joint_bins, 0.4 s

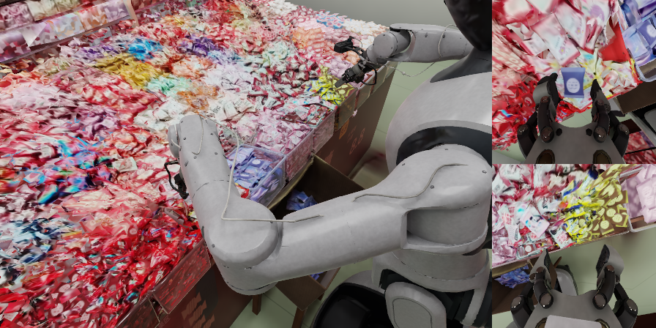R joints 32 6 -29 -117 -3 38 50, 419 -467 264, 56 -15 -82, -26 -96 0, 90. L joints 10 -42 -12 -83 13 -2 -68, 526 249 207, 26 -15 -95, -58 -82 -3, 58. Camera 41 650 882, 44 -58 -69, -79 -61 0

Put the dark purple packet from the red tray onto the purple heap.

128 128 128 128 128 128 128 189 127 128 133 129 127 128 132 123
